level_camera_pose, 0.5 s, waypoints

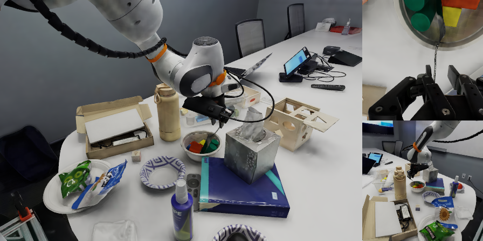R 126 454 695, 18 96 23, -78 0 63, 32. Camera 552, -2 53 85, 100 4 0
R531614424518596523422500563032

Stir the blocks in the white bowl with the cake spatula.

R523587418503600504422500563087
